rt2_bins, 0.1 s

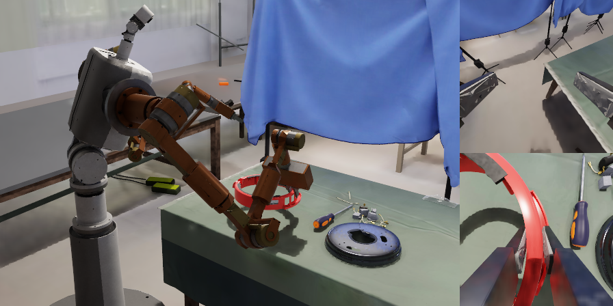R 668 -240 107, 41 28 -87, 56 -83 0, 13. L 736 407 197, 81 1 -59, 0 -100 -2, 84. Base. Head -17 48. Camera -218 -1736 884, 37 86 -34, 92 -40 0

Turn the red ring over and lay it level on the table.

0 129 128 128 128 128 128 255 128 128 128 128 128 128 1 128 128 128 128 128
